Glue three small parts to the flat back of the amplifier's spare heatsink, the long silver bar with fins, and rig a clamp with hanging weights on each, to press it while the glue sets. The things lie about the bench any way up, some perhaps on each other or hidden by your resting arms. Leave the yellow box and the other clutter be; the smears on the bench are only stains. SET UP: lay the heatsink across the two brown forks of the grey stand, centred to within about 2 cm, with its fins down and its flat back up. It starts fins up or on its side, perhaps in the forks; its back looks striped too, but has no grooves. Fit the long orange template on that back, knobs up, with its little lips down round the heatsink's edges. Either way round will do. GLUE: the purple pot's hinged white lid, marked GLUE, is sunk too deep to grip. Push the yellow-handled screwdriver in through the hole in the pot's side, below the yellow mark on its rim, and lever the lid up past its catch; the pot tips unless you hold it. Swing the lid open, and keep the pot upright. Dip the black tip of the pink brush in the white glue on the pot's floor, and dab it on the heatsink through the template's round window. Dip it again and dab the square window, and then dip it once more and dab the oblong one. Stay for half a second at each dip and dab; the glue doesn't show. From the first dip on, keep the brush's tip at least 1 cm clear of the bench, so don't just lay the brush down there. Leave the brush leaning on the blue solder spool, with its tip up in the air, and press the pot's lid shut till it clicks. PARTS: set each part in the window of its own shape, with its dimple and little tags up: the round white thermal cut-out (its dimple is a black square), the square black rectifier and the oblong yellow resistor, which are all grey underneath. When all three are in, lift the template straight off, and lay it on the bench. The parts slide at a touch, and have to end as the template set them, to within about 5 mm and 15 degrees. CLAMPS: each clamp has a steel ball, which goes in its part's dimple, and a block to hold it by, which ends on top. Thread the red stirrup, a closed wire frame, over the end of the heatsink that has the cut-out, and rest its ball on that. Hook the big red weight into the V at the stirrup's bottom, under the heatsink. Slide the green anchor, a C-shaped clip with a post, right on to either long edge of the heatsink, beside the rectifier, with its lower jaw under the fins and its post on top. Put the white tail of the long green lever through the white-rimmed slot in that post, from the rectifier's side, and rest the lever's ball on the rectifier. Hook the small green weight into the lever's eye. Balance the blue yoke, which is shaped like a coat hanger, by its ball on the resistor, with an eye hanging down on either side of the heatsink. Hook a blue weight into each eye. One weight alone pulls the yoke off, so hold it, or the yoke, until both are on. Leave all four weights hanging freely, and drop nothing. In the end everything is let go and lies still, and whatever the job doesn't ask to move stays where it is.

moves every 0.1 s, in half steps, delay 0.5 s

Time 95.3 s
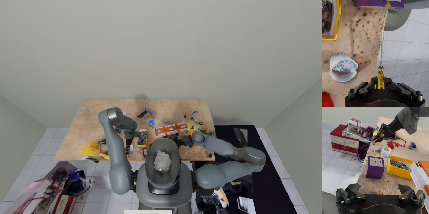C551 R494779357418558502489481598090e628708312 L412798348473580447516449416015e420653357

R465536517489498507500
R483522513494500504500
R494508504
hold
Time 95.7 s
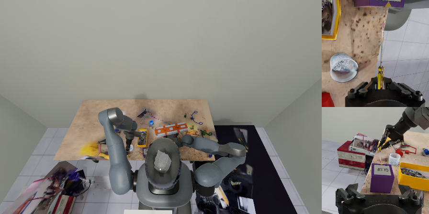C551 R476793357412547490485494599090e616723325 L412798348473580447516449415015e420653357

hold
hold
R472512494
R451522490500500498500
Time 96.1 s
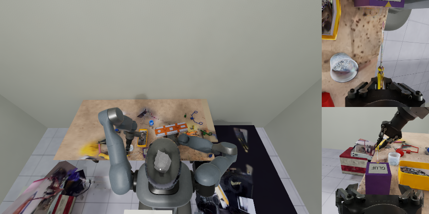C551 R471797359411543487484498599090e610730329 L412798348473580447516449415015e420653357

R455522488
R467518491
R470520496
R470518494
R478516496
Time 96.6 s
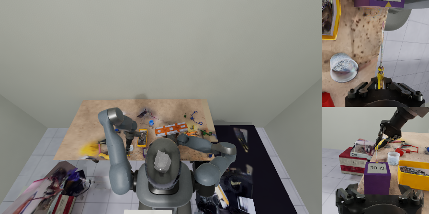C551 R466799359411544487484498599090e608732330 L412798348473580447516449415015e420653357

R482514497
R484510497e488516497
R488510497e490516495
R490506497
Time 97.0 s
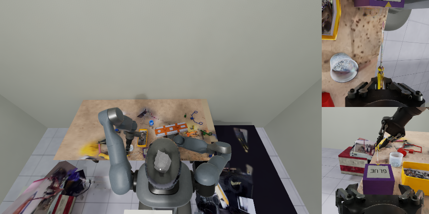C551 R460802357411544487484498599090e603736332 L412798348473580447516449415015e420653357

R490506497
R490504499
R492504499
R494506500
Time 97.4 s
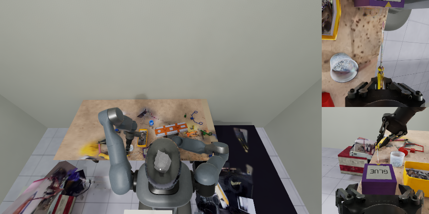C551 R457804357411544487484498599090e600738333 L412798348473580447516449415015e420653357

R496504500500500500460
R498504500500500500460
R500502500500500500460
R498502498500500500460
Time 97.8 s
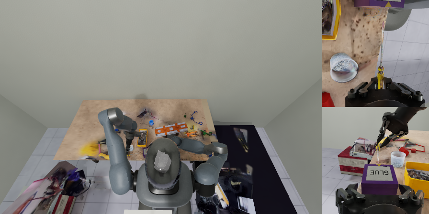C551 R455804356411544487484498599090e599739333 L412798348473580447516449415015e420653357

R498502498500500500460
R500502498500500500460
hold
hold
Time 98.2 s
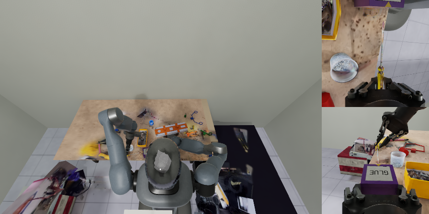C551 R455805357411544487484498599068e598740333 L412798348473580447516449415015e420653357

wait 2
L504500500
L510502501
L512502499
L512502501
L512500501
L514500501
L510500503
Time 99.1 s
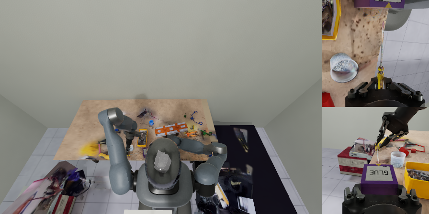C551 R454805356411544487484498599068e598740333 L413798348473580447516449415015e420654357

L510500501
L510498501
L514498503
L510500501
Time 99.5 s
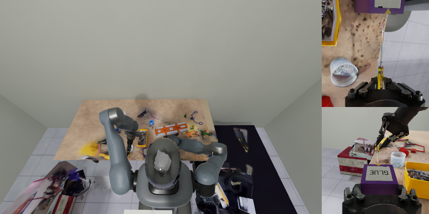C551 R454805356411544487484498599068e598740333 L415798349473580447516449415015e421654357

L510500501
L510500501
L514500503
L510500503
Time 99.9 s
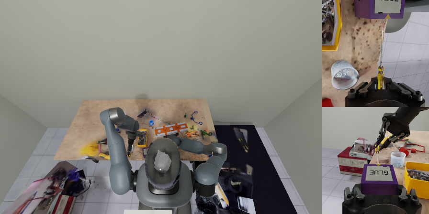C551 R454805356411544487484498599068e598740333 L417798349473580447516449415015e422654358

L510498501
L510498501
L514498501
L510500501
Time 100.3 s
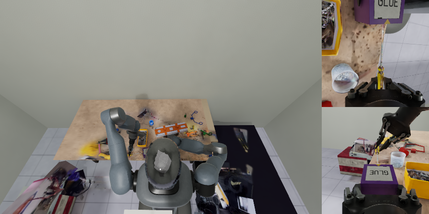C551 R454805356411544487484498599068e598740333 L419798349473580447516449415015e423654358

L506500500
hold
hold
hold
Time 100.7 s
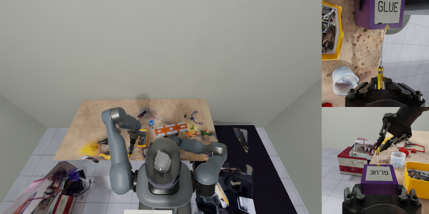C551 R454805356411544487484498599068e598740333 L421798350473580447516449415015e424654358

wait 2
L504512500503500486490
L508526503506500472490
L508532501507498466490
L512530499505498466490
L520526502505500468490
L526524504504500470490
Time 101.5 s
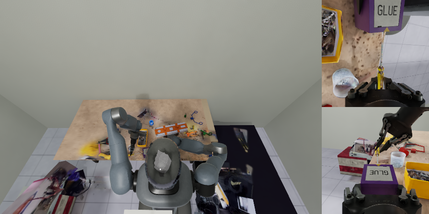C551 R454805356411544487484498599068e598740333 L423799350476581447513449415015e421655358

L532514505504500476490
L524506506503498484490e469512487
L526502506503500488490e477508490
L514500503502500494490
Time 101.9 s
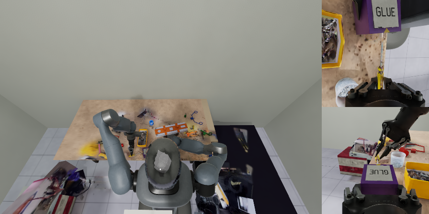C551 R454805356411544487484498599068e598740333 L424805350495587451502451413015e410657355

L514498501
L514496501
L516496503
L516494503
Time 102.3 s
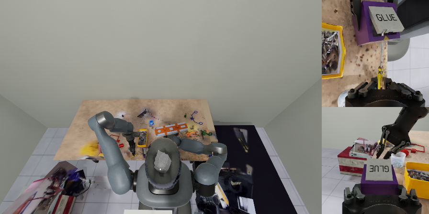C551 R454805356411544487484498599068e598740333 L429807351506588452497453412015e404660353

L516494503500500496490
L514494503
L510496503
L508498503
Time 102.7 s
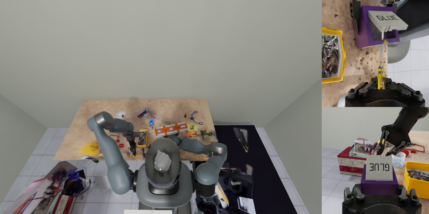C551 R454805356411544487484498599068e598740333 L431807351507588453496453412015e403660352

L508498503
L508498503
L506498500
hold
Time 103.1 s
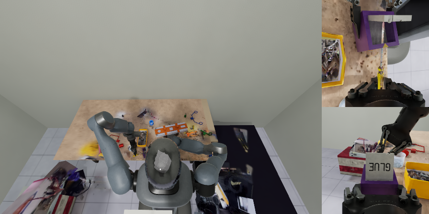C551 R454805356411543487484498599068e598740333 L432806351508588453496453412015e404660353

hold
hold
hold
hold
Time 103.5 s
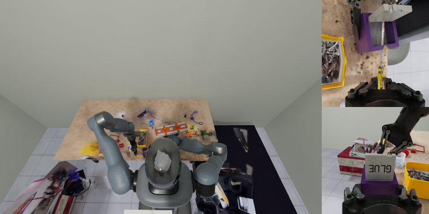C551 R454805356411543487484498599068e598740333 L433806352508588453495453412015e404659353

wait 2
L478502496499500508490
L458504493497500516490
L433490489493500536490
L425474488492500548490
L435466491493502544490
L435468487493502538490
L442474503498504522490
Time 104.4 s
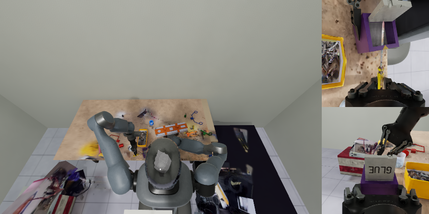C551 R454805356411543487484498599068e598740333 L430806351505588452497452412015e406658353

L446476522501510510490
R500500500500500500526 L444478544504516502490
R500500500500500500526 L445478558508518497490
R500500500500500500524 L442476578513522491490e464484477
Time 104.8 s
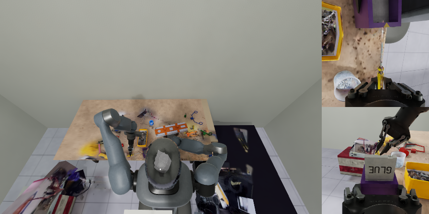C551 R454805356411543487484498599068e598740333 L417800349479583448512449415015e415655355

R498494506502500500509 L439476587513526489490e454490474
R502492506 L452488599517524491490
R506490506 L464496603518522495490
R526482506 L473508606520518500490
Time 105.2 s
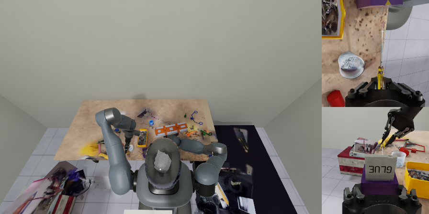C551 R455806356411544486484499599085e598740333 L408796356473584453503452412015e415651354

R542474507 L481518609522516502490e491526511
R549470512 L489524609524516502490e493532513
R545470510 L493528612524514502490
R544470507 L493528612524516504490
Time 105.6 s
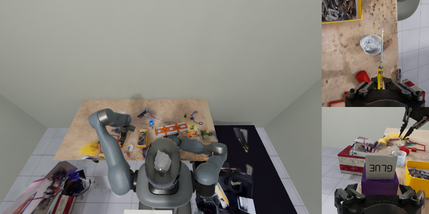C551 R455805356411545487484498599093e600739332 L398793375471590467483462409015e410650351

R542472507 L493528614526516504490
R522482506e517494483 L493530616526516504490e498548520
R504490502e505504490 L493534618526516504490e496556522
R496496498 L494534598522512502490
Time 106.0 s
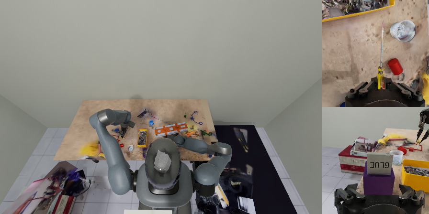C551 R465801358411545487484498599093e606735330 L396797397468594486473477407015e410655354

R496496498 L490532575516508503490
R496496498 L493534540508504503490
R496496498 L495540514
L494526502
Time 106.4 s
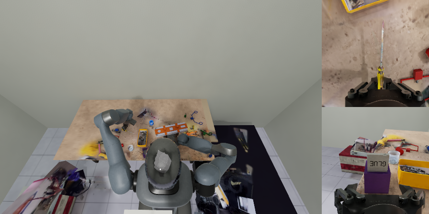C551 R471798359411545487485498599093e610732327 L396803420466594507461493408015e412663358

L496510502
L498500506502500502516
L498500504500500502516
L498502500500500502514
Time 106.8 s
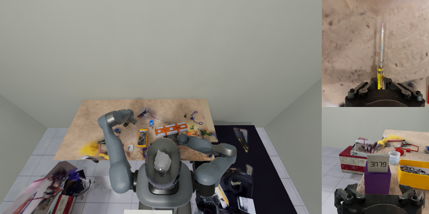C551 R470798359411544487484498599093e610733327 L395810429466593515458499409015e413670361

L498502500500500500505e492504497
Le490502497
hold
hold
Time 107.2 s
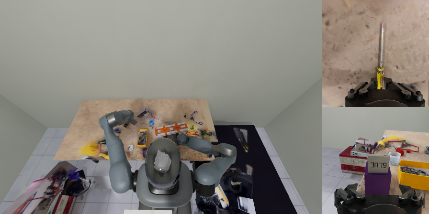C551 R470797359411544487484498599093e610733327 L395811430466593515458499409025e413672361

hold
hold
hold
hold
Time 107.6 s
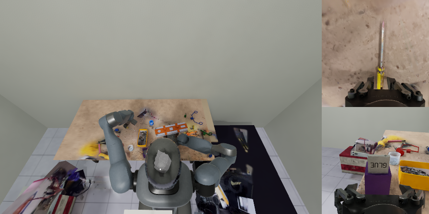C551 R470797359411544487484498599093e610733327 L395812430466593515458499409030e412672361

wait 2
L506476494
L515454491
L517446489498502496500
L513454483497502492500
L503464466492504477500
L496470454487504463500
L482474448483504457500e402498440
L482476450484506455500e406516440
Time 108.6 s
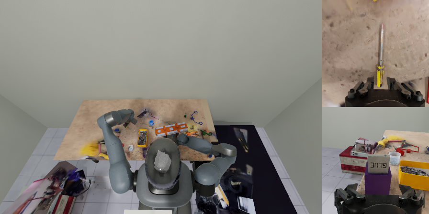C551 R470797359411544487484498599093e610733327 L397805429467593515458499409030e409667358

L484476455486504453500
L486474455486504453500
L482474454488504455500
L480474452489502457500e438556453
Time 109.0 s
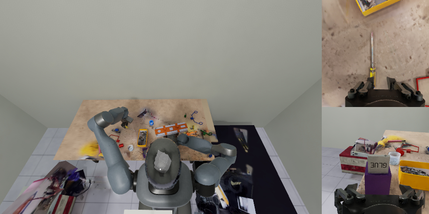C551 R470797359411544487484498599093e610733327 L397799419489599506454500411030e399663350

L481478462495498465500e442552451
L488482475500496474500
L498480478504496478500
L500478478506496478500e446556427
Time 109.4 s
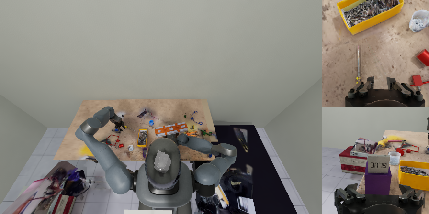C551 R470797359411544487484498599093e610733327 L395794408524597494452507413030e384669340

L498480474506496480500
L502480478508494481500
L502480476510494481500
L500480474509494483500
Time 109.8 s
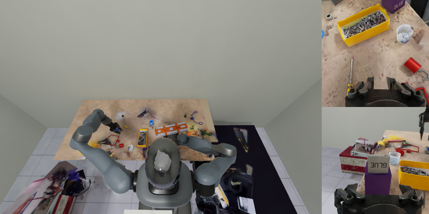C551 R470797359411544487484498599093e610733327 L392790402543590493455514412030e373679330

L502484476509496487500
L502488480509498491500
L501492482508500495500
L497494484508500497500
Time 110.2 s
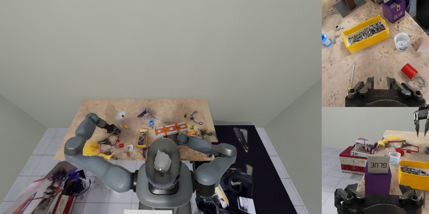C551 R470797359411544487484498599093e610733327 L391786396555583499462524411030e364689316

L499496486510500499500
L499498488510500499500
L499502488510502503500
L499504492510504505500
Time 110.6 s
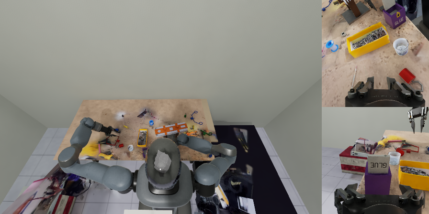C551 R470797359411544487484498599093e610733327 L390784392560580506466532412030e360696305

L499504490510504505500
L499504492512504505500
L495508490511504509500
L495510492511506509500
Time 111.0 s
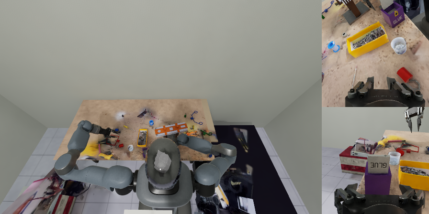C551 R470797359411544487484498599093e610733327 L389783390559580512466538414030e358699297

L495510492513506511500
L495510492515506513500
L493512487515506515500
L493514487515506515500
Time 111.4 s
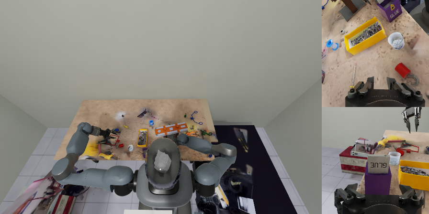C551 R470797359411544487484498599093e610733327 L386785389554582517463542417030e358698291

L487520481517508519500
L481522480518510526500
L472526472516512531500
L465528467515514533500
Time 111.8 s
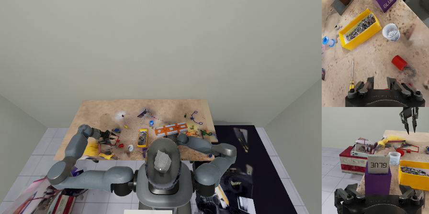C551 R470797359411544487484498599093e610733327 L383787388546585525456546423030e357694285

L449530460511518537500
L439530455507520541500e507450485
L435526455505520541500e509448491
L436526449503520540500
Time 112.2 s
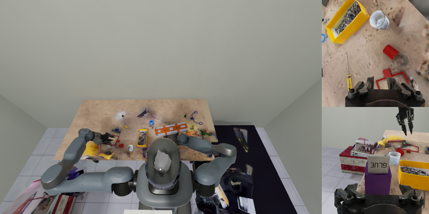C551 R470797359411544487484498599093e610733327 L377791385530589534442545432030e357686279

L442520445505520537500
L449516440505518535500
L455510440506516531500
L464508443506516527500
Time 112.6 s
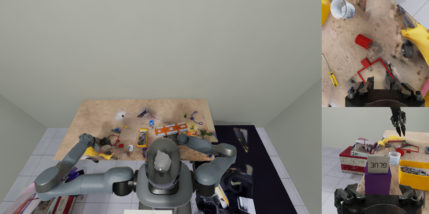C551 R470797359411544487484498599093e610733327 L362796378507592538423529444030e359677274

L470506451506514521500
L479508458505510516500
L492506475501504508500e505480508
L503506488e503490508
